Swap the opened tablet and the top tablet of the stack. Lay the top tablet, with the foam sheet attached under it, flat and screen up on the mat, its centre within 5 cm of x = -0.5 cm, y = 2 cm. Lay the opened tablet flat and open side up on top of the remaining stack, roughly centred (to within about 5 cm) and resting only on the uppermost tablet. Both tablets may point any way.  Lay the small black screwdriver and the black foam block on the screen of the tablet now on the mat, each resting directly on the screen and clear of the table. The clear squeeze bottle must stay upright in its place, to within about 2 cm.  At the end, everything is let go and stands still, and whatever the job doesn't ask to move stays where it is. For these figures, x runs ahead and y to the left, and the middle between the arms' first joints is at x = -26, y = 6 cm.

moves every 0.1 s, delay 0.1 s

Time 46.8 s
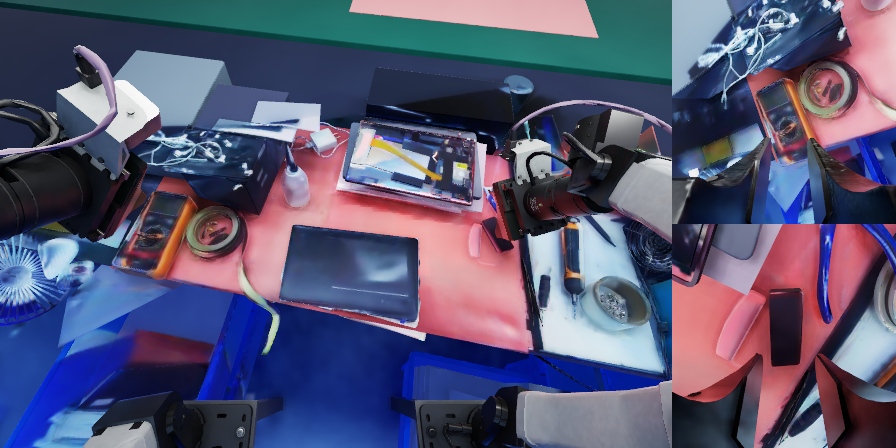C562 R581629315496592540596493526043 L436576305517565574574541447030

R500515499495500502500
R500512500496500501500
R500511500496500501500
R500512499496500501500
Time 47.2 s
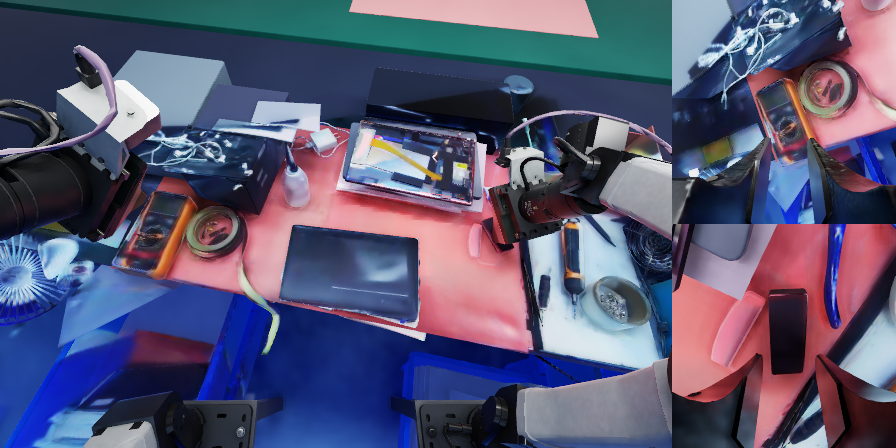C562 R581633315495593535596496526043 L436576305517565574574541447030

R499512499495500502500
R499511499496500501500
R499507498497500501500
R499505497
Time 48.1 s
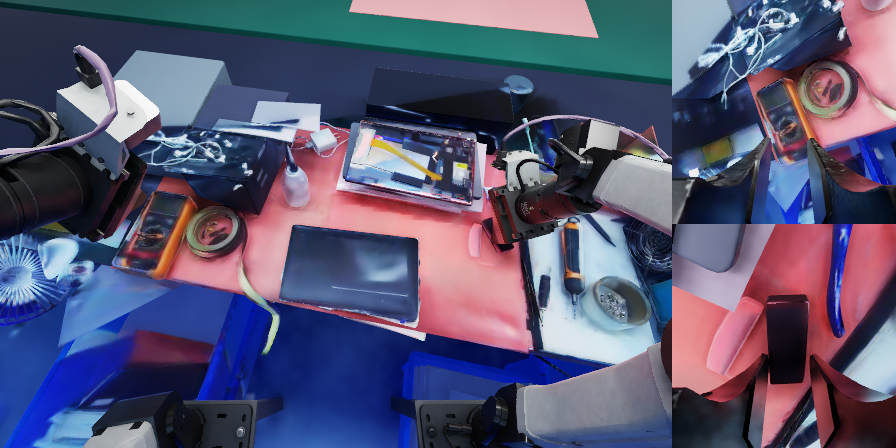C562 R581636315494594533597498526030 L436576305517565574574541447030

R499502498498500500491
R499502498499500500491
R499502498499500500491
R499502498
R499502498
R499502498
R499502498
R499502498
R499501498
R499501498
R500501498
R500501498
R500501498
R500501498
R500501498
R500501498
R500501498
R500501498
R499501498
R499501498
R500501498
R500501498
R500501498
R500501498
R500501498
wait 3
R500493499502500499490
R500485499505500498490
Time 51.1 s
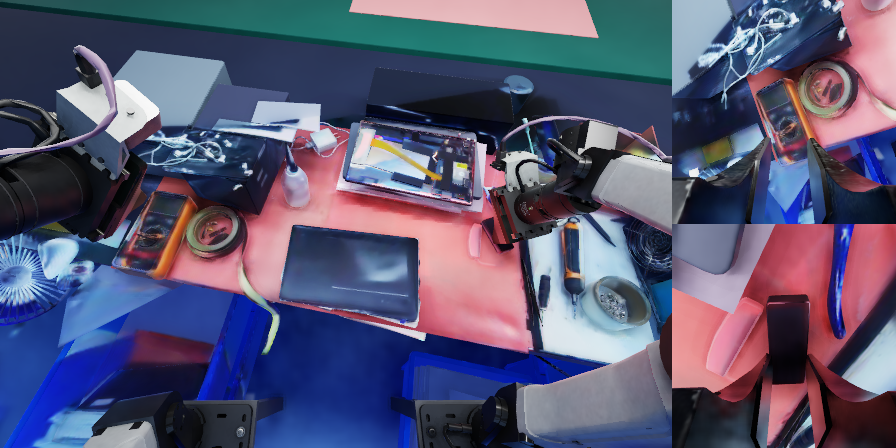C562 R581636315493594532597498526027 L436576305517565574574541447030

R498470499509500497490
R498456501514500495490
R484454501515500496490
R472458501514500497490
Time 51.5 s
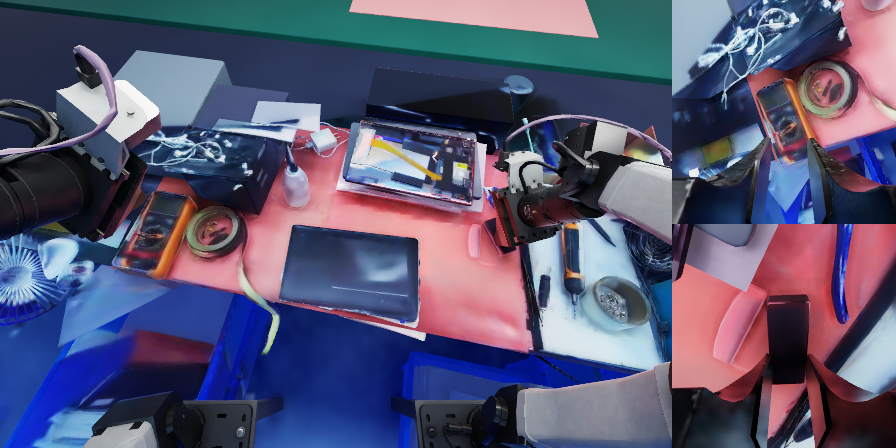C562 R580631313495593536596495526027 L436576305517565574574541447030

R448473497509500500490
R434483494505501502490
R427488491503503503490
R427487492503506503490
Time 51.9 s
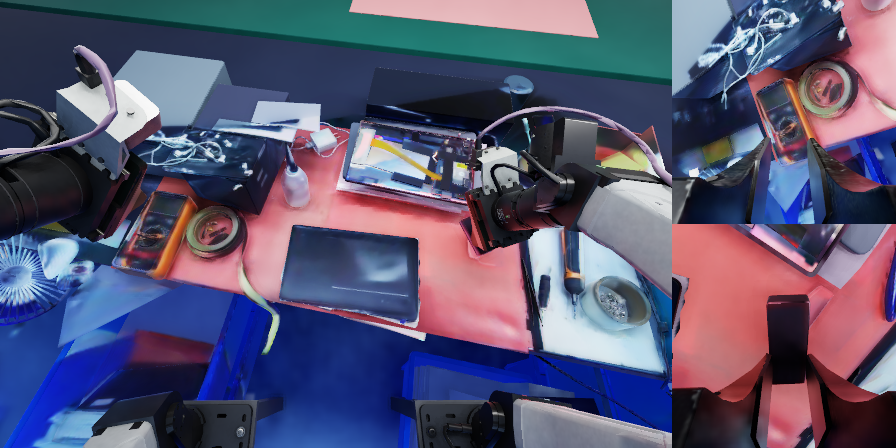C562 R562627310492591540595494532027 L436576305517565574574541447030

R428486492504508504490
R428486491504509504490
R428487491504510505490
R428487492504511506490
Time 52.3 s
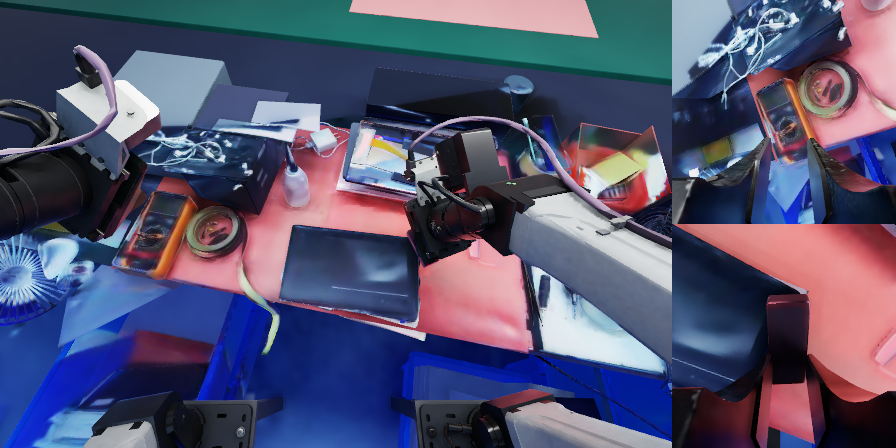C562 R536627304489592537594497535027 L436576305517565574574541447030

R429487494504511506490
R428487498504511506490
R434487503504510506490
R442489505503510505490
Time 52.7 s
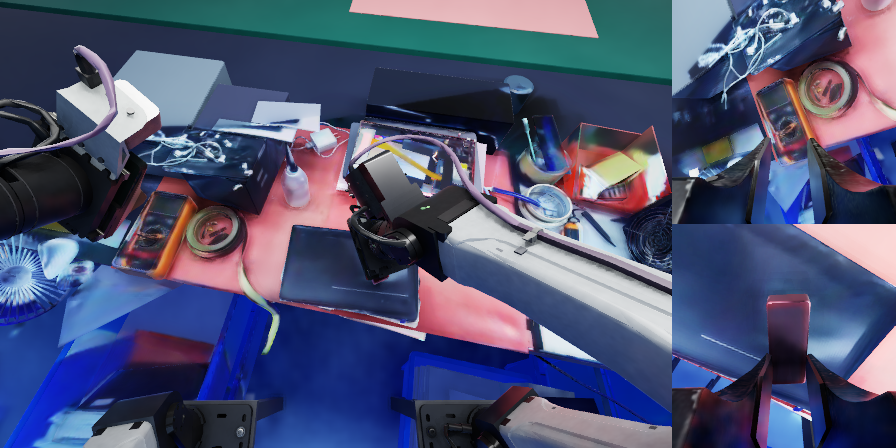C562 R514628297488593535594500534027 L436576305517565574574541447030

R463499508501509502490
R477507510500508499490
R489509510499507498490
R491505511501505498490
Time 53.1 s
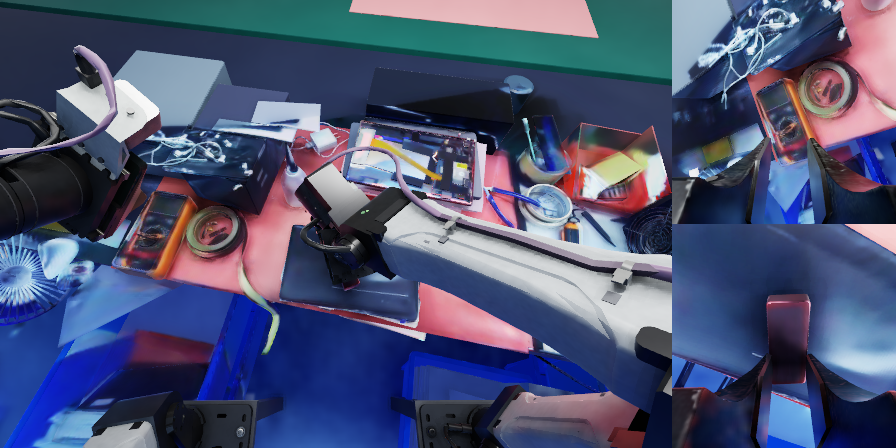C562 R504633296491595531596500529027 L436576305517565574574541447030

R490498512502503500490
R490500512503503500490
R490499512503503501490
R490499512504502502490
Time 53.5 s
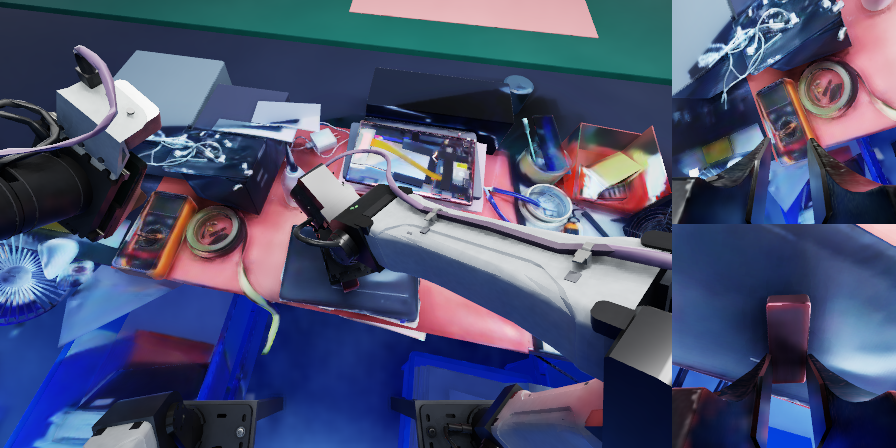C562 R504634296494596528596498528027 L436576305517565574574541447030

R490499512504502502516
R490499512504502502516
R490498512505502502513
R489492513506502504500
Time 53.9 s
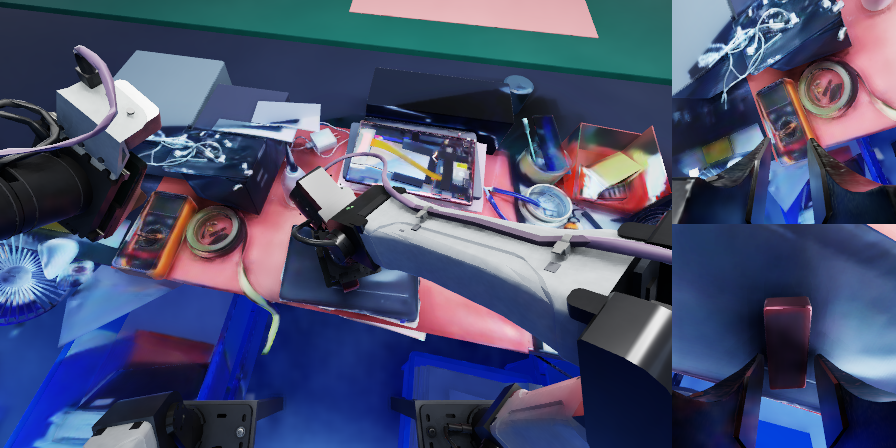C562 R504636295496596526596496528041 L436576305517565574574541447030

R489490513507502504500
R489490513506502504500
R489490513506502504500
R489490513506502504500
R489490513506502504500
R489490513506502504500
R489490513506501504500
R489490513506501504500
R489490513506501504500
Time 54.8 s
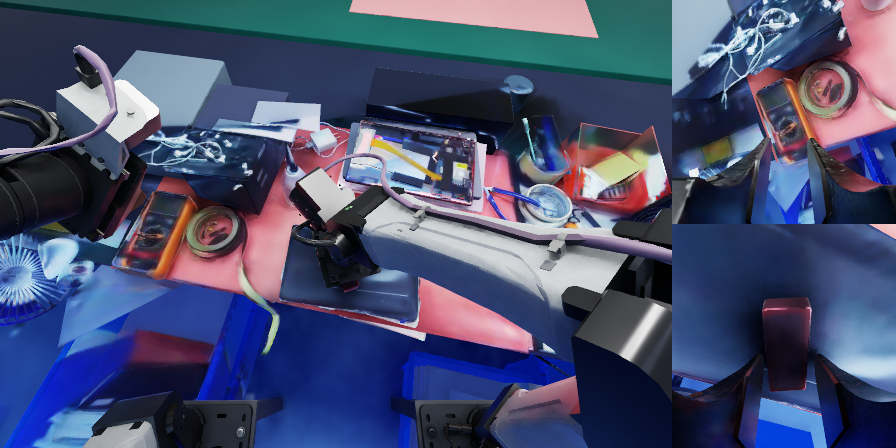C562 R504636296496596527596496527042 L436576305517565574574541447030

R491492510505501503500
R496495504
R500498500
R501498499
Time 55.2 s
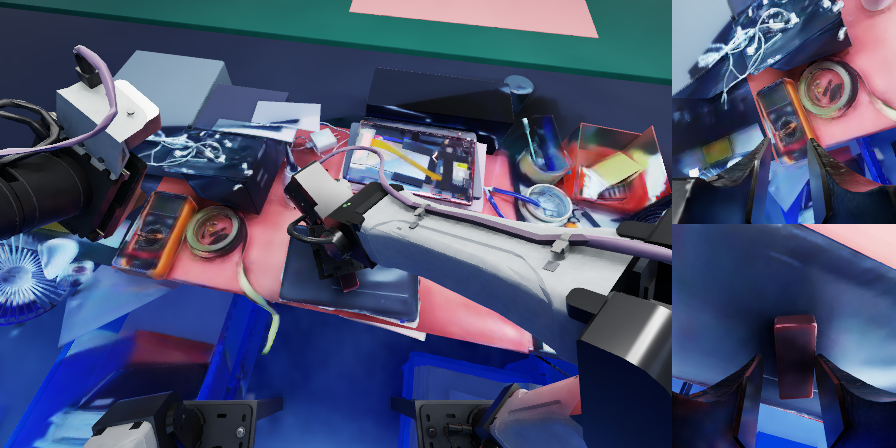C562 R501635299494595532597498526042 L436576305517565574574541447030

R501499499
R501499499
R501499499
R501499499
R501499499
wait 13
R501492499501500501500
R501484499503500503500
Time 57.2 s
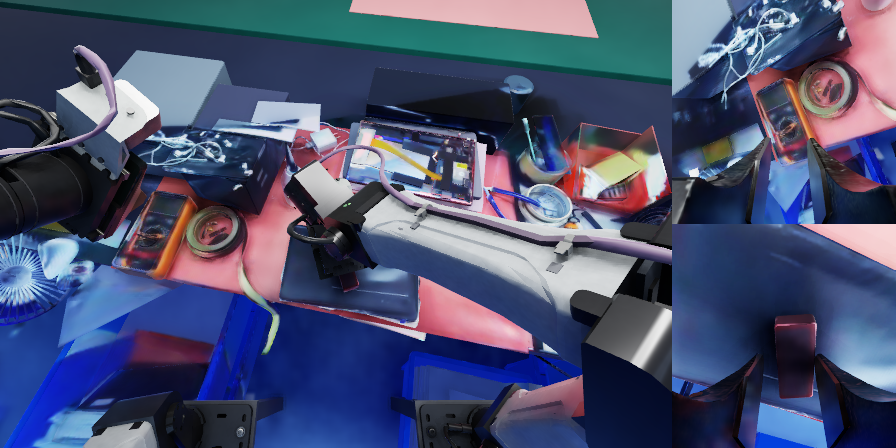C562 R501634299493594532597498525042 L436576305517565574574541447030

R502472499507500506500
R504465498509500508500
R523476496506503505500
R539489495502507502500
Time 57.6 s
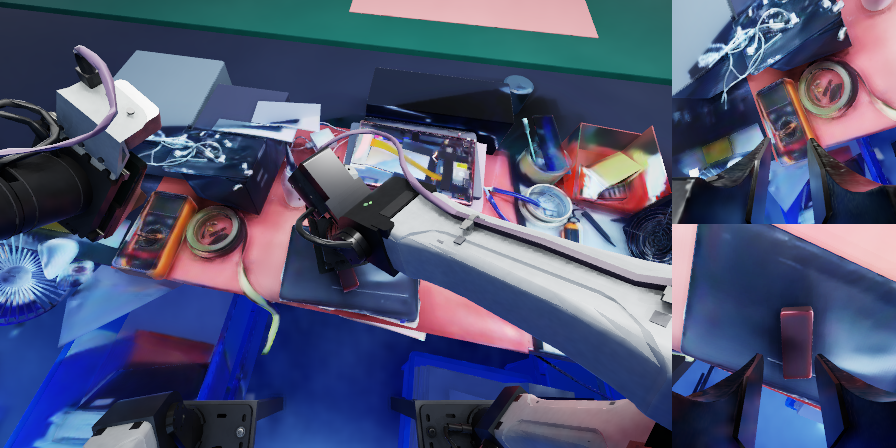C562 R500623300485590541597504526042 L436576305517565574574541447030

R561506493497511498500
R575514492494513496500
R580516489493513496495
R578514488492512497495
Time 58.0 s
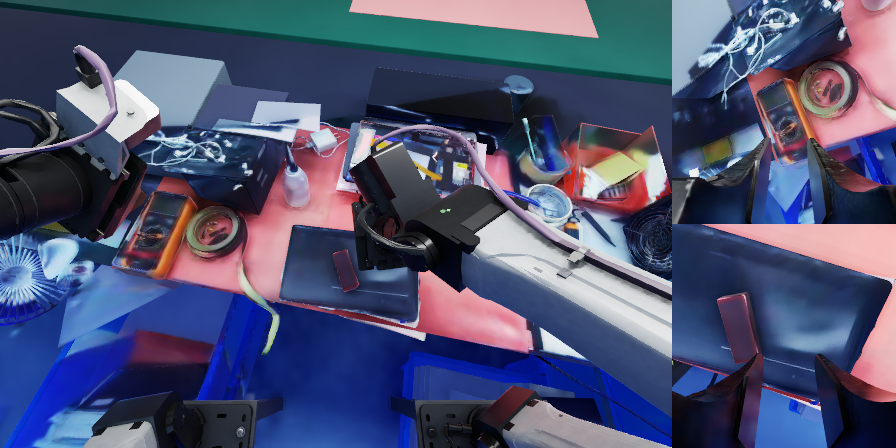C562 R520621300492589545599503511041 L436576305517565574574541447030

R576514487492511498495
R575514487492510499500
R573515485492509499500
R572515486492508500500
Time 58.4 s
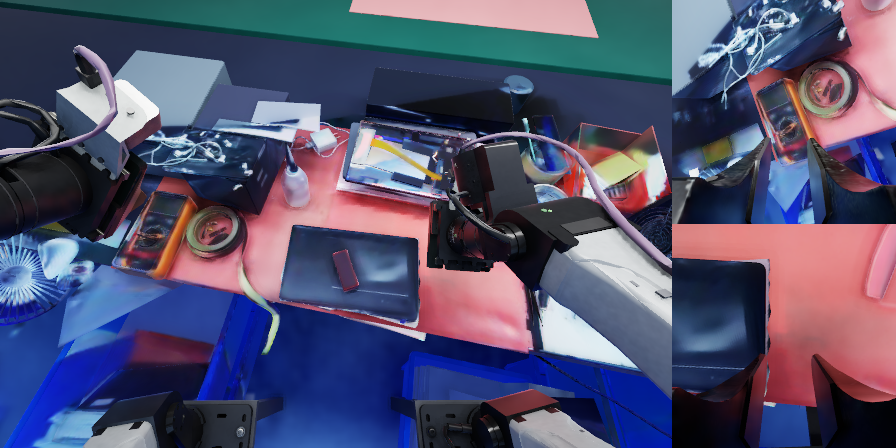C562 R548622298505591542599499490037 L436576305517565574574541447030

R570515486492507500495
R570515487492507501495
R566516489492506502495
R564515493493505502500
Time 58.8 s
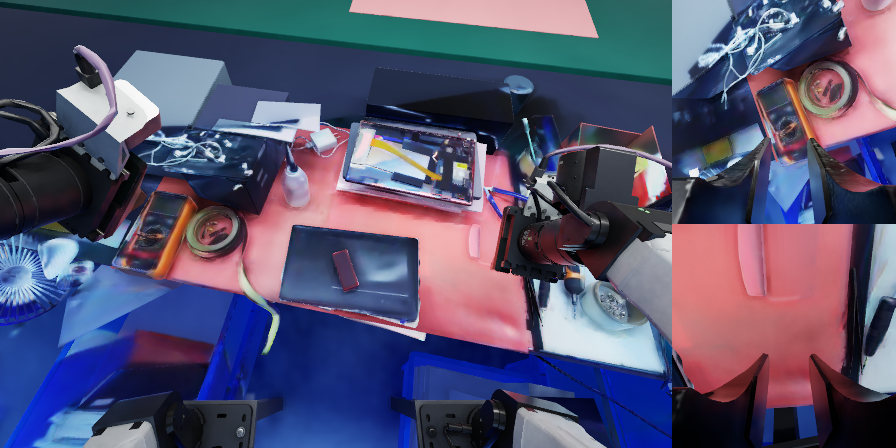C562 R574625294515593535596495472032 L436576305517565574574541447030

R554509500496503502500
R546505504499502501500
R532505506500500502500
R525505507501500502500
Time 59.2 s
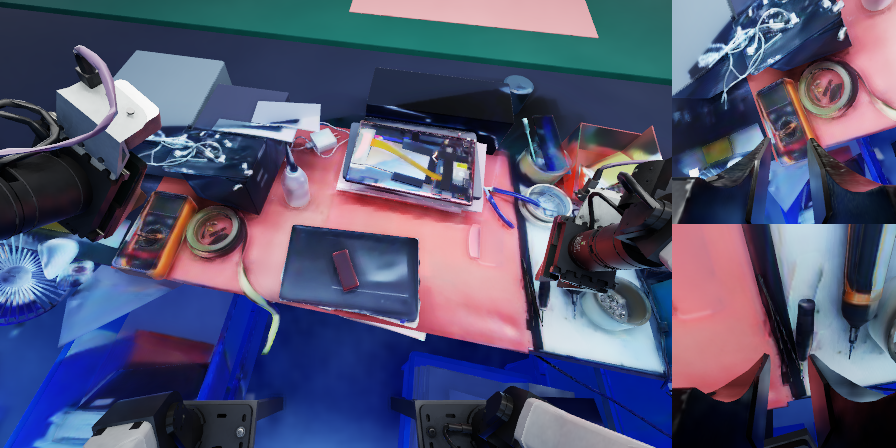C562 R593627291518595526593492463031 L436576305517565574574541447030

R514505508
R507505509502498502500
R503504509502498502500
R502505509502498503500
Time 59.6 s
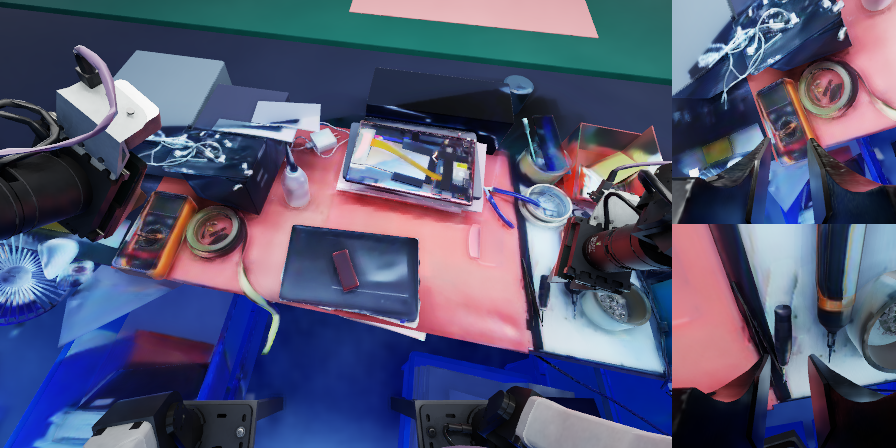C562 R597627290519595525592492462031 L436576305517565574574541447030

R502505509502499503500
R502505509503499503500
R502504508503499502500
R502501506
